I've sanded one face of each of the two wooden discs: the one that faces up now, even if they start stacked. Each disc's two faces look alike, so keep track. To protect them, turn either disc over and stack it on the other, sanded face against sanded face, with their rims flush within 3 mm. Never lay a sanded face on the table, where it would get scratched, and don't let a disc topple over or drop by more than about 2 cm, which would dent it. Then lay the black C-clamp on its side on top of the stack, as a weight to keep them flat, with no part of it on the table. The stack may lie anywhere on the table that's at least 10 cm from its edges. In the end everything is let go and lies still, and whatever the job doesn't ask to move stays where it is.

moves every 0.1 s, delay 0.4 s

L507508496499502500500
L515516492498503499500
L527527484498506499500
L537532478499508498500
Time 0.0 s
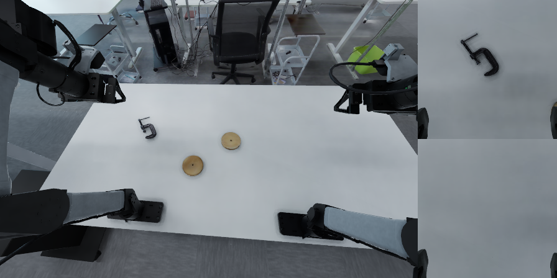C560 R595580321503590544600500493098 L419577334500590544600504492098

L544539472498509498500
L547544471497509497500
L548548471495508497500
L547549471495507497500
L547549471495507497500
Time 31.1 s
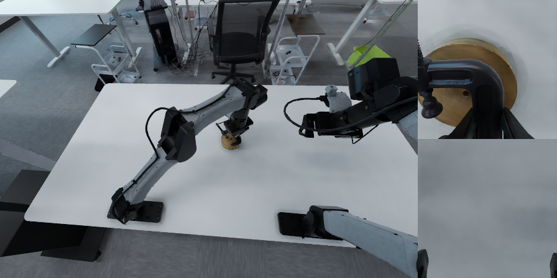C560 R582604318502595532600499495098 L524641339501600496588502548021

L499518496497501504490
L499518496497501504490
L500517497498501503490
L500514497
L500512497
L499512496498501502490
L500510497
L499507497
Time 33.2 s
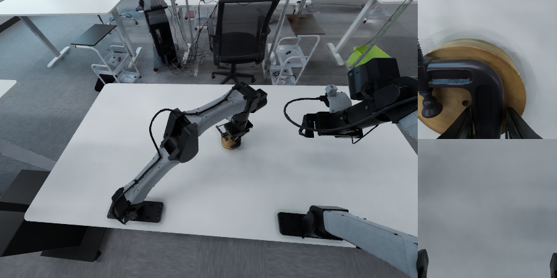C560 R582604318502595532600499495098 L524646338497600493588506547044

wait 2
L499490500501499499500
L499480500502499497500
L497463499505499494500
L495447497507499490500
L490439493510499486500
L485436489512499484500
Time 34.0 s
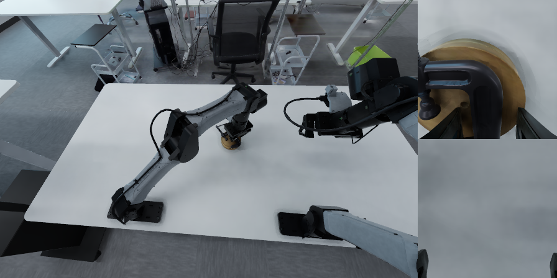C560 R582604318502595532600499495098 L524646338498600494588505547044

L474441481512499484500
L467449477512499484500
L463454473512499484500
L463455473512500483500
L469459477511500485500
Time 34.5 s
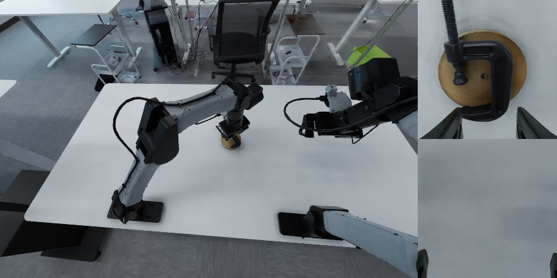C560 R582604318502595532600499495098 L518632333512599504588488547044

L473464481510499487500
L481472487508499490500
L484477489506499492500
L491481493505500493500
L494484496504500494500
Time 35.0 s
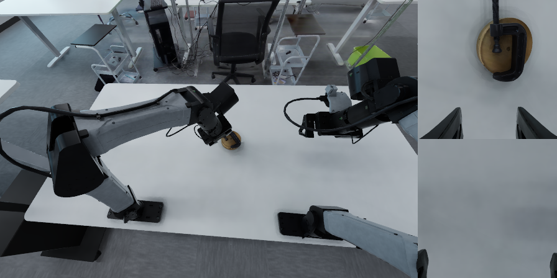C560 R582604318502595532600499495098 L504619322531593518583464543044

L497486498503499495500
L499487500502499496500
L500487501502499497500
L500487501503499496500
L500487501503499496500
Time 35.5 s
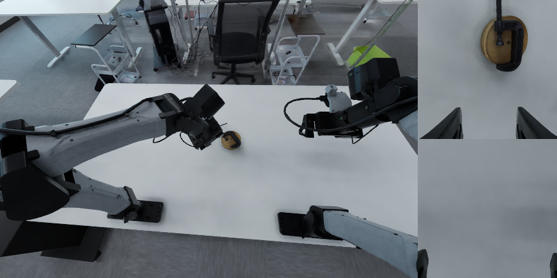C560 R582604318502595532600499495098 L499617319535591522581459541044

L500488501502499497500
L500493500
L500497500
L500498501
L500498501
L500498500
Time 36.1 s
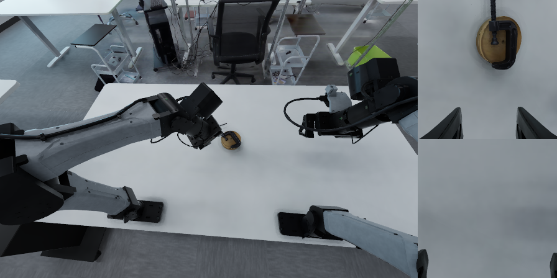C560 R582604318502595532600499495098 L499614319538589524580455541044

L500498500
L500498501
L501498501
L501498501
L501497501
L501497501
L501498501
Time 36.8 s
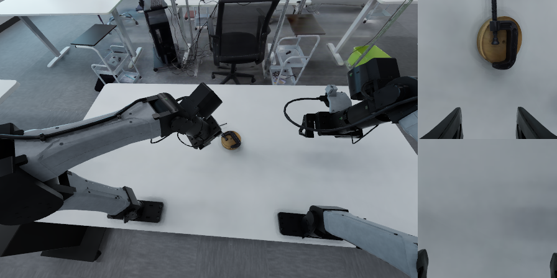C560 R582604318502595532600499495098 L499614319537590524580456541044

hold
hold
hold
hold
hold
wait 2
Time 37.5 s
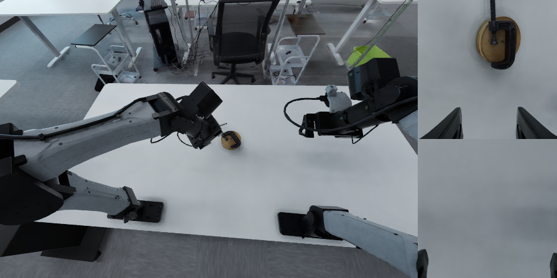C560 R582604318502595532600499495098 L499614319538589524579455541044

hold
hold
hold
hold
hold
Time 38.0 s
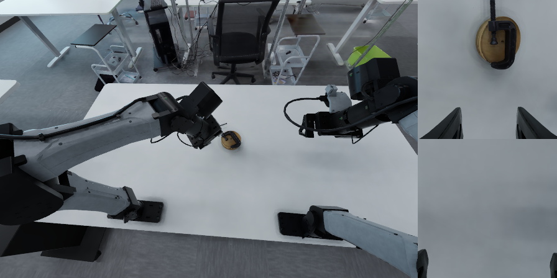C560 R582604318502595532600499495098 L499614319538589524579455541044

hold
hold
hold
hold
hold
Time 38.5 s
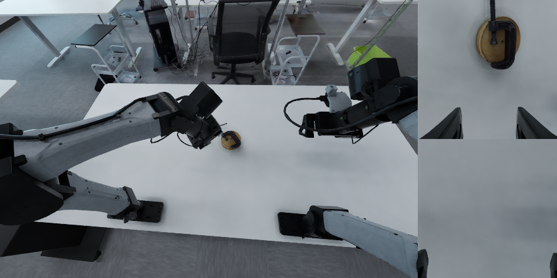C560 R582604318502595532600499495098 L499614319538589524579455541044

done
